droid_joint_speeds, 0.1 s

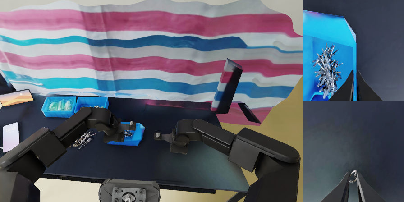R joints -58 34 85 -84 -56 30 68, 415 -140 24, 1 6 -100, 99 -11 0, 12. L joints 46 -28 -56 75 51 -53 -69, 437 100 43, -3 -34 -94, -100 -2 4, 3. Camera 4 -29 883, 62 1 -79, 5 -100 3

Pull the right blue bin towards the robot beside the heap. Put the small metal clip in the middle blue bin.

[0.03, -0.03, 0.04, 0.10, 0.05, 0.03, -0.07, 1.00, -0.03, -0.01, 0.01, 0.03, -0.03, 0.00, 0.02, 1.00]
